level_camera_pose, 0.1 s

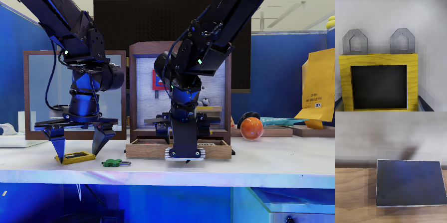R 31 94 531, -2 74 67, -100 0 -3, 52. L -196 112 467, -21 95 22, 73 0 69, 65. Camera 124, 0 3 100, 100 0 0
R508523383498574567400500497052 L451528367479595522573500569065

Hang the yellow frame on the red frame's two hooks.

R508524382498575566400501496012 L451528367480595522573500569025
